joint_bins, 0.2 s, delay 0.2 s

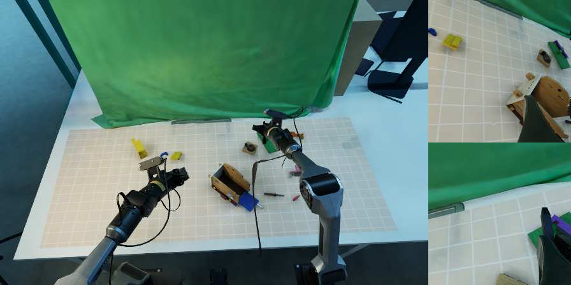R joints 13 124 -93 -13 16 36, 579 -185 106, 74 9 -67, -11 -96 -25, 7. L joints -28 60 -47 -1 26 -34, 301 160 241, 72 -34 -60, -2 -88 47, 33. Camera -112 33 1027, 56 0 -83, -2 -100 -2

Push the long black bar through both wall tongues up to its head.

135 120 135 138 121 129 0 120 128 136 126 109 112 86
